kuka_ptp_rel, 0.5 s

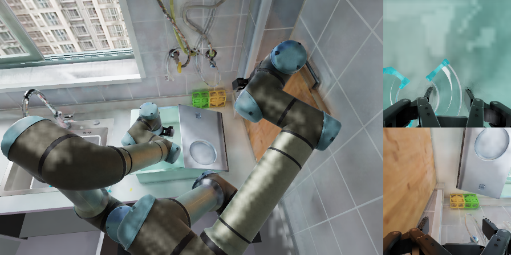R joints 45 -127 110 -95 -70 -40, 376 -267 637, 49 1 -87, 0 100 1, 88. L joints 57 -85 137 -143 -90 -110, 391 113 227, 0 0 -100, -97 23 0, 56. Camera -171 -22 1266, 54 -3 -84, -9 -100 -2

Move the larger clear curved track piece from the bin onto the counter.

L: PTP_REL {A1 0.00, A2 -0.05, A3 0.00, A4 -0.04, A5 -0.03, A6 -0.18}
L: GRIP(0.2)
